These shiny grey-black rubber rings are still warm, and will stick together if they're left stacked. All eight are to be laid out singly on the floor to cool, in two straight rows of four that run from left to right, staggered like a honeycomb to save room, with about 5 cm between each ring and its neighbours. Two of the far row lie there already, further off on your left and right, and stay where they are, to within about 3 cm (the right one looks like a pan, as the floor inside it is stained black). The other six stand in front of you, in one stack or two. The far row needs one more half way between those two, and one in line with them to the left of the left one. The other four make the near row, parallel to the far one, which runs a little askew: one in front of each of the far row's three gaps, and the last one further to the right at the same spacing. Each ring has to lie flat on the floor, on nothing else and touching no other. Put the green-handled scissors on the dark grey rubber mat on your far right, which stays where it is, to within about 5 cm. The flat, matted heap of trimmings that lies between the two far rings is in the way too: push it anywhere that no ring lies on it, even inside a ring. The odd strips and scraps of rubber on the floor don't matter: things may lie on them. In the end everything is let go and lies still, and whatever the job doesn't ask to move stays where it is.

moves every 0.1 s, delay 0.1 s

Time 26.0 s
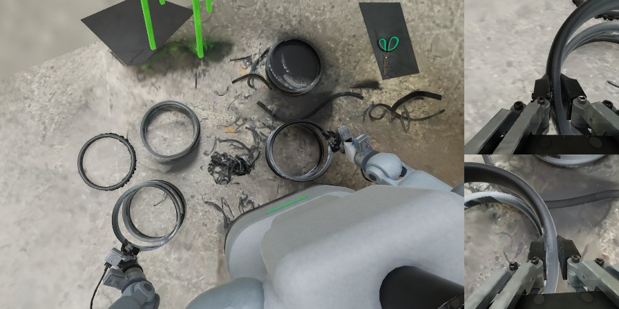C586 R595754293470581550586499552013e668640200 L397744185452581534558500581012e425593159

L501500502
hold
hold
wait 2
R512497506500503500490 L510498510500502500490
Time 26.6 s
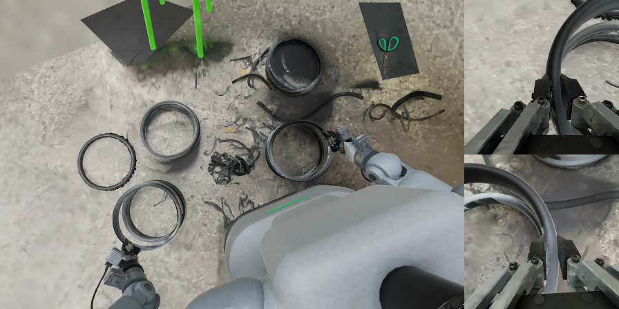C586 R595754293470581550586499552013e668640199 L398745185453581534558499581012e425593159

R524494513500506500490 L521496519500504500490
R541496522500509500490 L536499532501507500490
R552498527500512500490 L544504540501509500490
R560501529500513499490 L551508544501509499490
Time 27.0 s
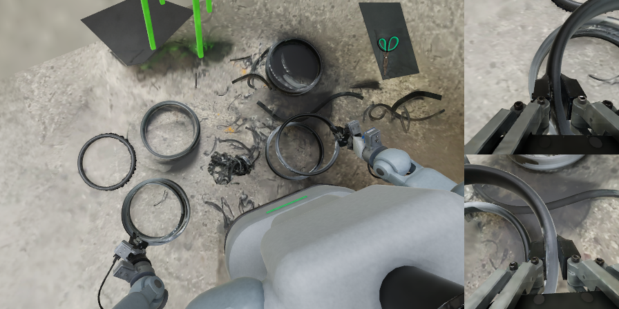C586 R606752299474581553591501542013e669638199 L407744194455581538565501576012e425594160

R560502529500513499490 L550508545501509499490
R560502529500513499490 L549508544500510499490
R560501529500513499490 L549507544500510499490
R560501530500513499490 L548506544501509500490
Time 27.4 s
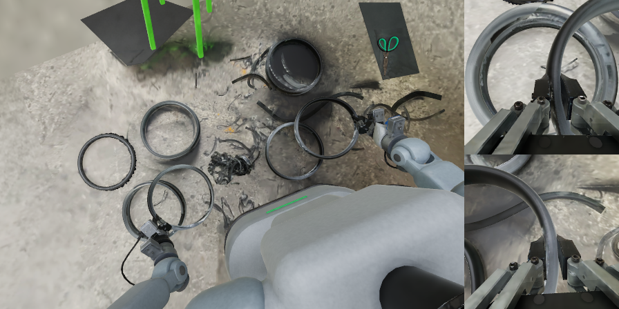C586 R629752311485581557597501524013e669639199 L428748211461581544576501565012e425604160

R560501530500513499490 L549507544501509500490
R559504530500513499490 L549507544501510499490e509534498
R559509529500513499490 L548506545501510499490e511535498
R557517528500512499490 L547507541501509500490
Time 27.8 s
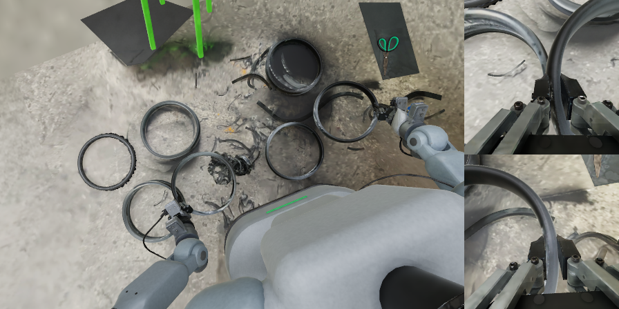C586 R652753323496581559600501506013e668643203 L447751229468581550585500553012e427617161

R556523527500512499490 L549508541500509500490
R538537517499509499490 L547512542500509499490
R520548508499505500490 L544516542501509499490
R504546498 L523534524501505500490
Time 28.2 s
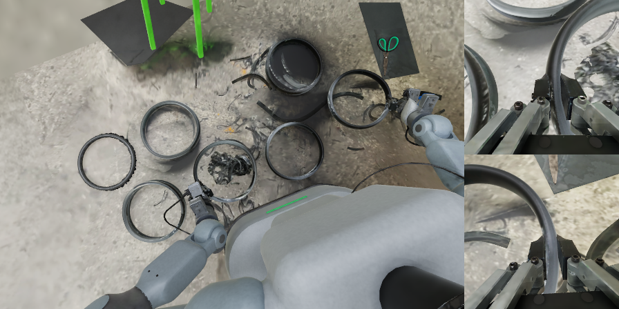C586 R669764333505580559600500492013e665650212 L467756245476581553591499541012e432632164

R502535495 L506550507e523537503
R501517498500500499537 L493547495e520527498
R502508497499500499537 L492535493
R502503497499500499531 L494517497499500501539
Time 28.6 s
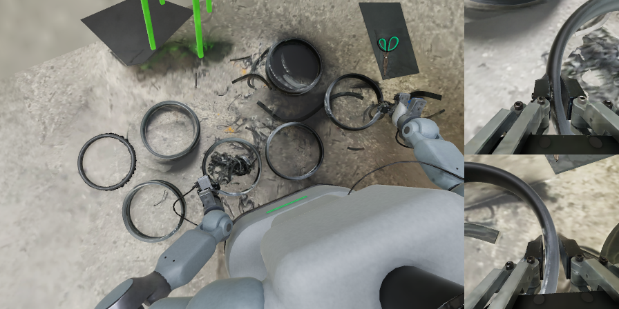C586 R669774333505581559600501491028e662656217 L472772249478581555592498538012e439645167

R503503497499500499512 L495506497499500501539
R503503497 L497502498499500501532
R503503497 L498501498499500501513
R502502497 L498501498
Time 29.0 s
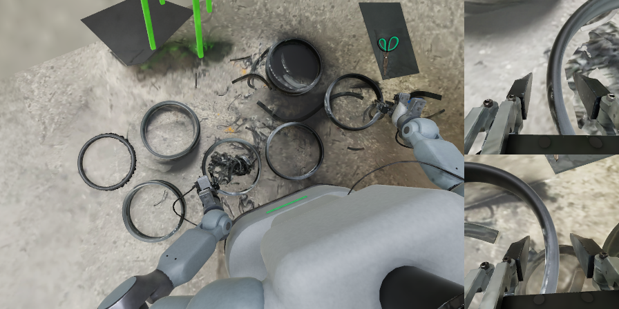C586 R669775333505581559600500491049e662656217 L471774249478581555592499538048e441647167

R501502498 L499501498
L499501498
hold
R500484500
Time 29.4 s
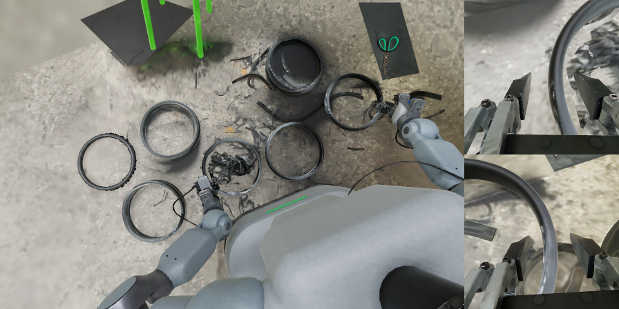C586 R670775332505581558600500491049e662655216 L471774249478581555592500538050e441647167

R500469500
R480467493501495500500 L500485500
R458475483501490501500 L500470500
R442486472500487501500 L486463488501497499500
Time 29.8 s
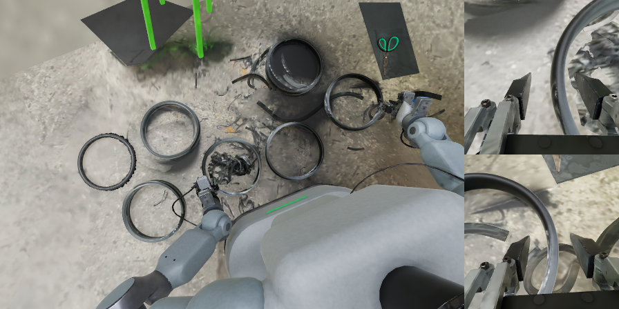C586 R665765330504581559600499495049e665651212 L470771248477581554592501538050e439644166

R438489469500486501500 L473465474501493499500
R435490469500485501505 L460473461500490500500e485458478
R437490470500485501505 L460477459500489499500e488459480
R437490470500486501506 L456483456500488499500
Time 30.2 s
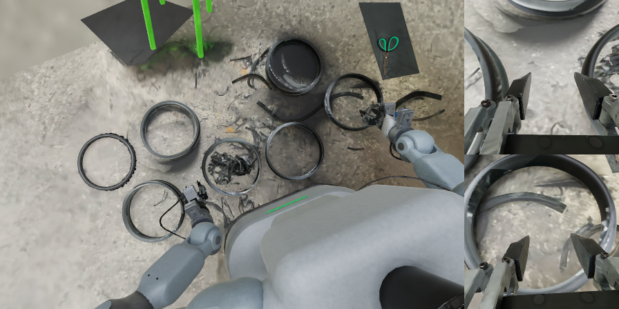C586 R642761317492581558599499515052e667645203 L457758237471580552587500549050e433629160

R438490469500486501500 L454487456500488500500
R437490469500486501500 L454490456499489500500
R438490469500486501500 L453490456499489500500
R439490470500487501500 L451490456500489501506
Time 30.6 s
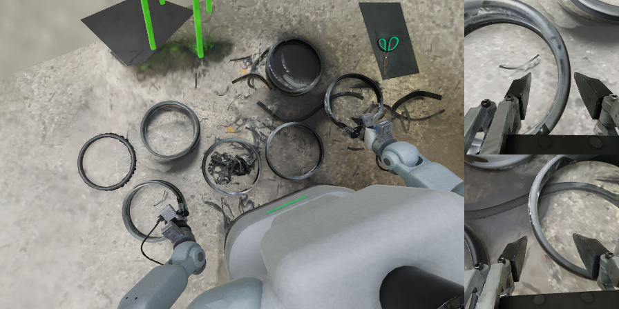C586 R618758305481581555594499535056e668641200 L438753220463581546577499563050e428614157

R441491470500487501500 L451491455500489501506
R454492477500490501500 L451491454499488500506
R466494483500493501500 L451491453499488500500
R483497493500496501500 L452491455499489501500
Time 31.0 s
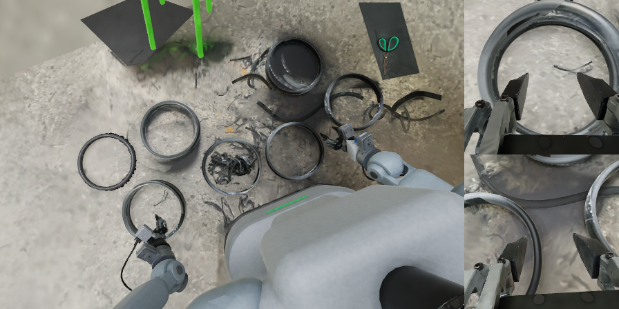C586 R598755294472581551587499549056e668640200 L418749202456581539565499576056e426602158

R493498497 L453491455499490501500
L462492465499492501500
L471494473499494501500
L487498487
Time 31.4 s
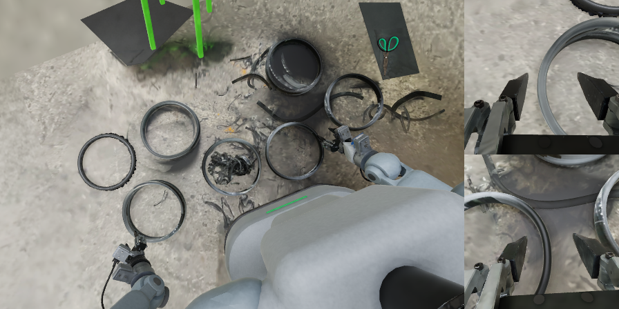C586 R595755293470581550586500552056e668641200 L401746187450581532554499584057e425595159

L495499493
L501500498
L501500498
L501500498
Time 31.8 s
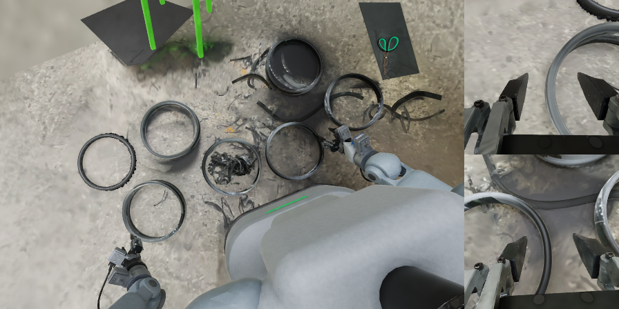C586 R595754293470581550586500552056e668640200 L399745185450581531552500585057e425594160

L501500498
hold
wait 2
R500517500 L501516501
R499533500 L502532502
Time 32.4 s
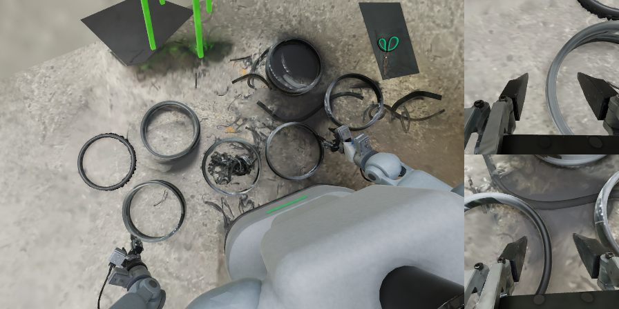C586 R595755293470581550586500552056e668641200 L399746184450581531552500585057e425596159

R501544498499500499487 L502542504500500500485
R501546497499500499487 L496541505500500501485
R502538498500500499479 L494532504501500501479
R501530497499500500486 L494524502501500501487
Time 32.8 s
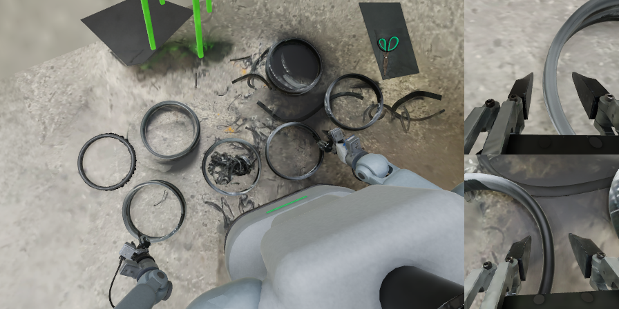C586 R594770294470581551586500552043e663649203 L401762185451581531553500585043e428610156

R501516499499500500460 L495512501500500501460
R501506500500500499466 L498504503500500501466e504505495
R500501499500500499478 L497499503500500501478e503501495
R501501500500501499487 L498499502501500500485
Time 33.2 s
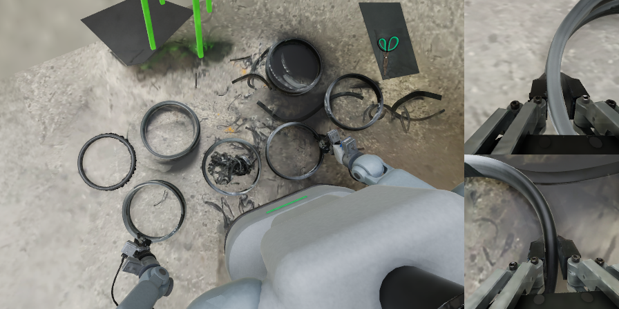C586 R594775293469581550586500552013e661652204 L400767185450581531553500585016e430615154

R501501500500501500488 L499500502501500500485
R501501501500500500488 L499500502500500500485
L498499502
L499499502
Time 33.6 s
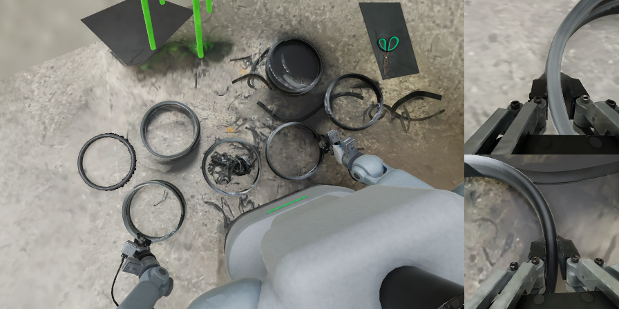C586 R594776293470581550586500551012e661652204 L400767185450581531553500585016e430615154

R501487500 L499486502
R501473500 L499472502
R498463502 L499465501
R493460503 L503466501
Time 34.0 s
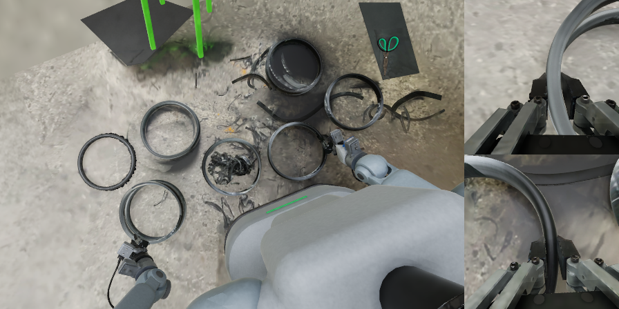C586 R596770292471582549586499551012e663649203 L399759185450581530552501585016e428609155

R493474503 L505481501
R495489502 L505495501
R496497501 L504501499
R497497501 L503501499
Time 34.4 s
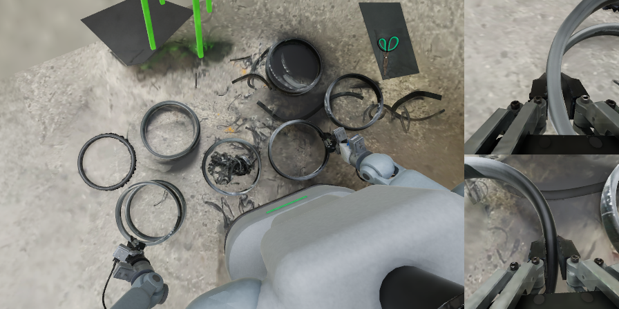C586 R596763293471582550586500552012e666645201 L399753186450581531553500585016e426602157

R497497501 L502501499
R496497501 L502501499
R497498501
R498498501
hold
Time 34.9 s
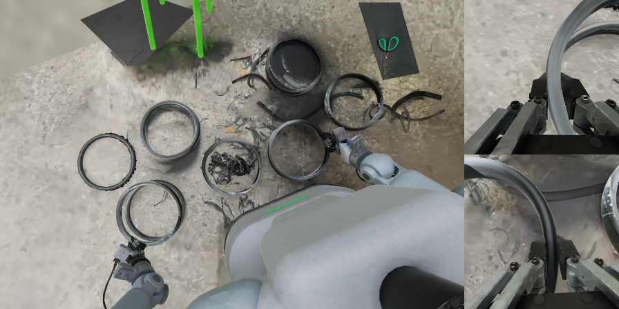C586 R595762293470581550586500551012e666645201 L400753185450581531553500585016e426602157

hold
hold
hold
R501499507500505500490 L507497513501501500490
R503498514500510500490 L514494525501502500490
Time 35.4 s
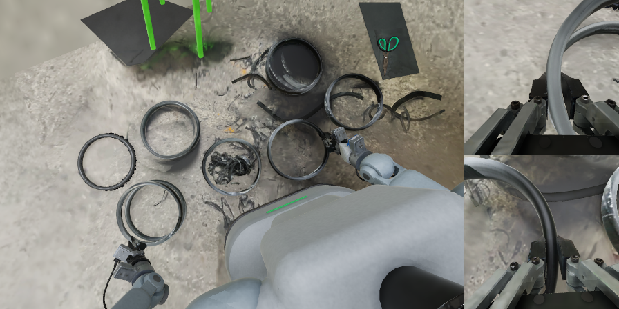C586 R595762293471581550586500550012e665645201 L400753185450581531553500585016e426602157

R504495525501515500490 L523495546501504500490
R505494532501519500490 L526496559501505501490
R503515526501515500490 L531498566502506500490
R501535517501509500490 L532498565502506499490
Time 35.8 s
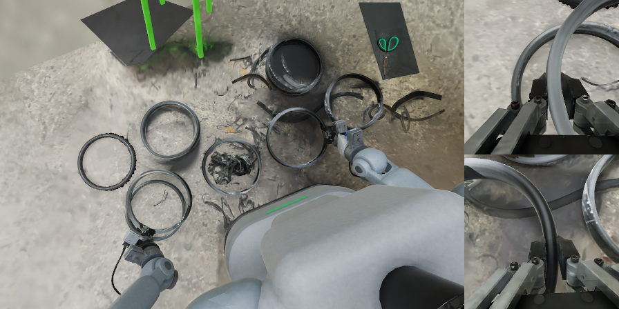C586 R597762303482581556595500531012e657652198 L410752202452581533558501581016e426605157

R504541503499504499490 L530498564502505500490
R503534497 L530497564502505500490
R501518498500499499538 L532497565502505500490
R501508498499499499538 L529496565502505500490e513538499
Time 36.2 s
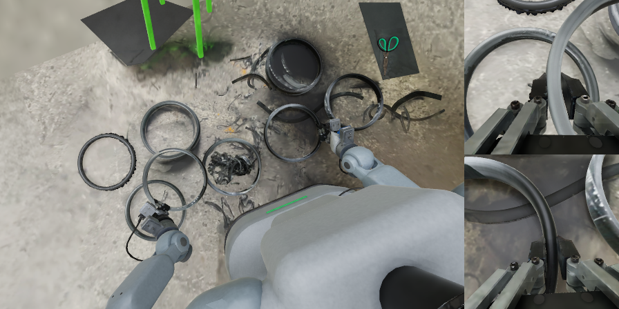C586 R597774305485581557597500525015e650659200 L423753225455581537564501576016e429615157

R501503498499500500532 L530496565502506500490e515541501
R501502498499500499513 L528496563502505500490
R502491498 L528497562501505500490
R503479498 L527496565502505501490
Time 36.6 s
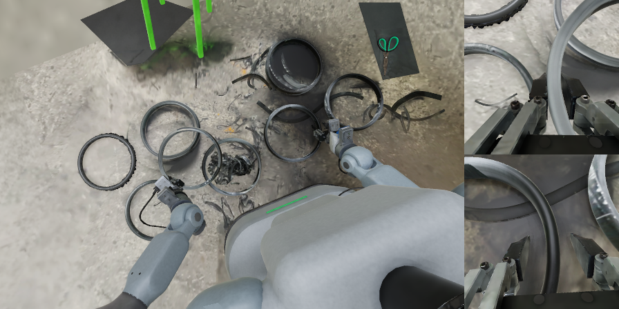C586 R597774305485581557597500526049e650659201 L436753249459582540571501571016e434631159

R511465500 L527497564502505501490
R519457501 L529500561501505500490
R526455501501500500508 L527501561501506501490e523541529
R528457501501500500508 L526502562501506501490e525539532
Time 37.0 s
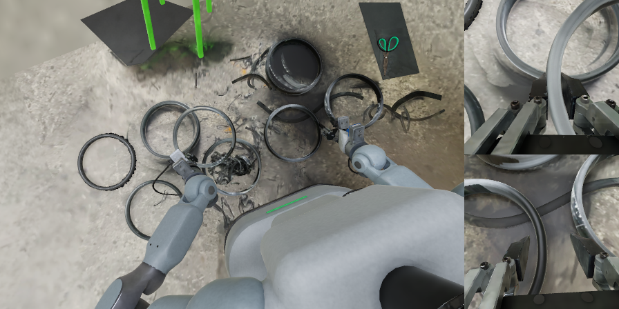C586 R602760305485581556597500526051e656652197 L449753273463582544577500564016e441648170

R524467499500500499508 L526504560501504500490
R518474500 L524503561502504501490
R509488498e513486502 L526504561501505501490
R505497499e510492506 L527506560500505501490
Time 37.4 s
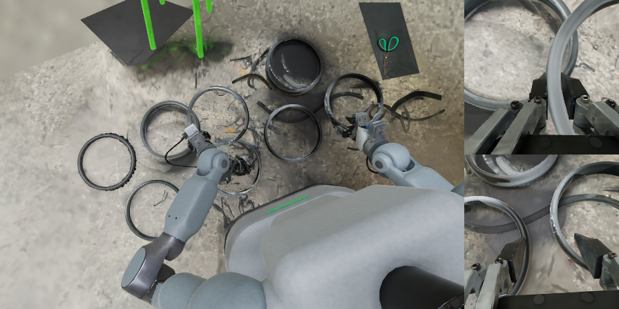C586 R610747306485581557597500525059e663643194 L462756297466581548581499558016e451662185

R502502498 L525506561501505501490
R501502497 L525507560501506501490e531516546
R501502498 L516524541500504501490e530514535
R501502498 L508541524
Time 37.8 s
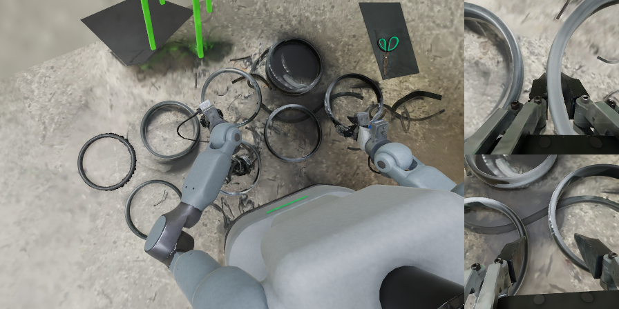C586 R610747306485581557597500526059e665641195 L474760320471581551586499551016e461669202

R501501498 L495543504
Re506497505 L492533497
Re505497505 L493515500500500501535
L496504500500500501535
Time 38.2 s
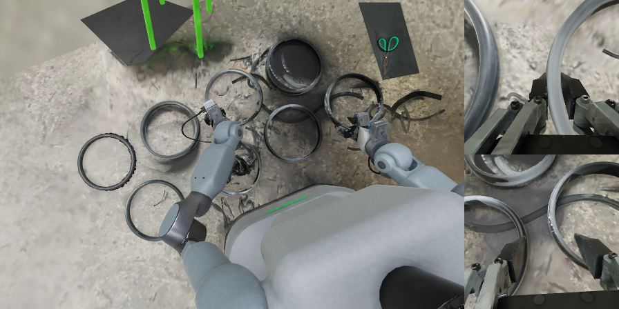C586 R611747305485581557597500525059e666641196 L475774323471581551586499551018e468672209

L497500500500500501529
L498500500500500501511
hold
hold
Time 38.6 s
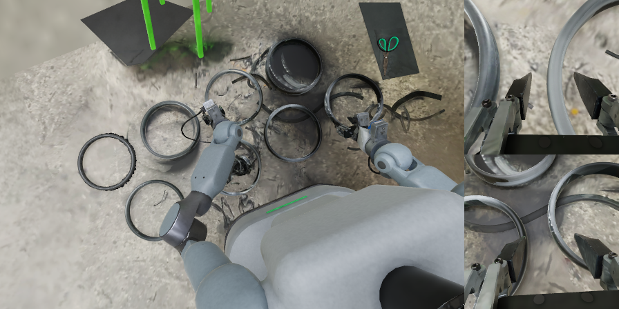C586 R611747305485581557597500525059e666641196 L475774323470581551586499551049e469672209

hold
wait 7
L501485500
L501470500
L492470483501498499500
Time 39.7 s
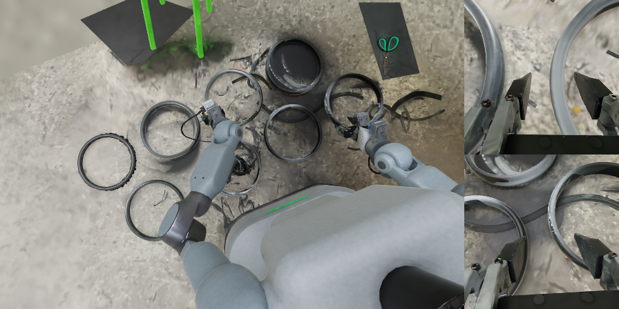C586 R611747305485581557597500525059e666641197 L474771323469581550586501551049e467671207

L483479463501495499500
L475491444499493499500
L477494443500492499500
L475494443501492499500e490491448
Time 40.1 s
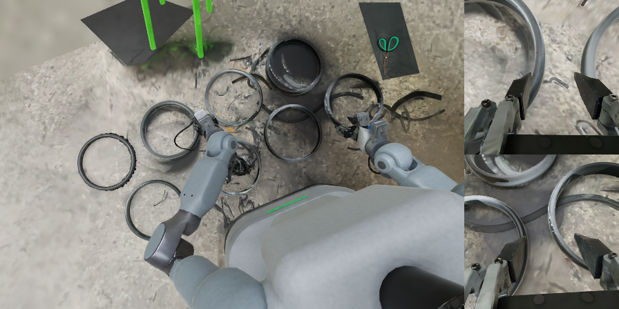C586 R611747305485581557597500525059e666641197 L465763308466581548582501557049e460668194

L476496441500492499500e492489448
L475495441500492499500
L474495442500492499500
L473495441500492500500
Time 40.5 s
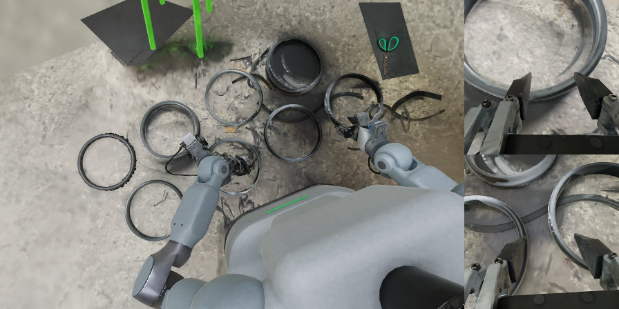C586 R611747305485581557597500525059e666641197 L454762284461581544575500567049e455662174

L474495441500492500500
L475495441500492499505
L474495442500492499505e492470461
L473495442500492500505e494469464
